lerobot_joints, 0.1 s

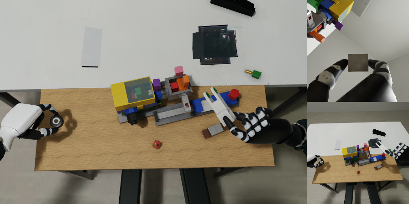R joints -31 -55 27 -9 -79 -10 -62, 372 -131 283, 49 86 -10, -48 36 80, 31, tips 8 70 188, 24 122 187, 7 87 132, -14 98 127, -34 112 121. L joints -67 85 -98 -13 -23 -1 17, 393 324 111, 9 -72 -69, 99 11 2, 37, tips 10 98 185, 0 140 196, 15 94 146, 37 102 140, 57 114 131. Camera 180 39 1017, 29 0 -96, 1 -100 0
{"right_j1.pos": -31.2, "right_j2.pos": -54.6, "right_j3.pos": 27.1, "right_j4.pos": -9.2, "right_j5.pos": -78.9, "right_j6.pos": -10.1, "right_j7.pos": -62.1, "right_grip.pos": 32, "right_thumb_x.pos": 8.1, "right_thumb_y.pos": 70.3, "right_thumb_z.pos": 188.3, "right_index_x.pos": 24.0, "right_index_y.pos": 121.5, "right_index_z.pos": 186.5, "right_middle_x.pos": 7.1, "right_middle_y.pos": 87.2, "right_middle_z.pos": 131.7, "right_ring_x.pos": -14.5, "right_ring_y.pos": 98.1, "right_ring_z.pos": 126.9, "right_little_x.pos": -33.8, "right_little_y.pos": 112.1, "right_little_z.pos": 120.9, "left_j1.pos": -67.2, "left_j2.pos": 85.2, "left_j3.pos": -98.1, "left_j4.pos": -12.9, "left_j5.pos": -22.8, "left_j6.pos": -0.9, "left_j7.pos": 17.3, "left_grip.pos": 37, "left_thumb_x.pos": 10.0, "left_thumb_y.pos": 97.8, "left_thumb_z.pos": 185.1, "left_index_x.pos": 0.1, "left_index_y.pos": 140.2, "left_index_z.pos": 195.8, "left_middle_x.pos": 15.2, "left_middle_y.pos": 94.1, "left_middle_z.pos": 146.0, "left_ring_x.pos": 37.0, "left_ring_y.pos": 101.9, "left_ring_z.pos": 139.6, "left_little_x.pos": 57.1, "left_little_y.pos": 113.6, "left_little_z.pos": 131.4}

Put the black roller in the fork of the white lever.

{"right_j1.pos": -36.2, "right_j2.pos": -52.3, "right_j3.pos": 31.6, "right_j4.pos": -10.7, "right_j5.pos": -84.2, "right_j6.pos": -9.0, "right_j7.pos": -59.9, "right_grip.pos": 0, "right_thumb_x.pos": 8.2, "right_thumb_y.pos": 70.3, "right_thumb_z.pos": 188.3, "right_index_x.pos": 24.0, "right_index_y.pos": 121.4, "right_index_z.pos": 186.5, "right_middle_x.pos": 7.1, "right_middle_y.pos": 87.2, "right_middle_z.pos": 131.6, "right_ring_x.pos": -14.4, "right_ring_y.pos": 98.2, "right_ring_z.pos": 126.8, "right_little_x.pos": -33.8, "right_little_y.pos": 112.1, "right_little_z.pos": 120.9, "left_j1.pos": -70.8, "left_j2.pos": 84.7, "left_j3.pos": -97.0, "left_j4.pos": -9.2, "left_j5.pos": -20.9, "left_j6.pos": -7.0, "left_j7.pos": 11.1, "left_grip.pos": 0, "left_thumb_x.pos": 10.0, "left_thumb_y.pos": 97.8, "left_thumb_z.pos": 185.2, "left_index_x.pos": 0.2, "left_index_y.pos": 140.0, "left_index_z.pos": 195.8, "left_middle_x.pos": 15.2, "left_middle_y.pos": 94.1, "left_middle_z.pos": 146.0, "left_ring_x.pos": 37.0, "left_ring_y.pos": 101.9, "left_ring_z.pos": 139.6, "left_little_x.pos": 57.1, "left_little_y.pos": 113.6, "left_little_z.pos": 131.4}
